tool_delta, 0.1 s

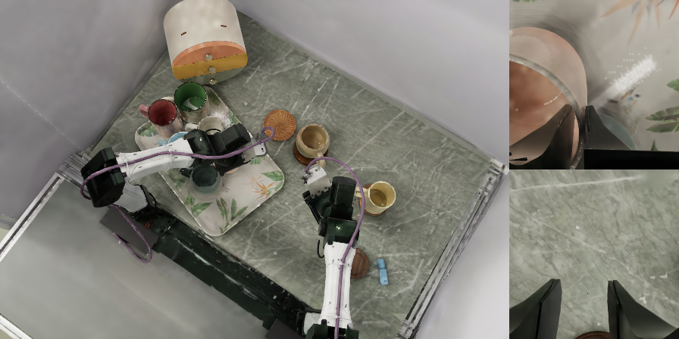R 190 1265 249, -16 82 55, 87 -15 48, 27. L -64 1332 378, 42 90 11, 29 -2 -96, 6. Camera 1439, 0 96 26, 100 0 0

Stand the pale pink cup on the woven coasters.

R514486493491504503501 L519499470501504501494
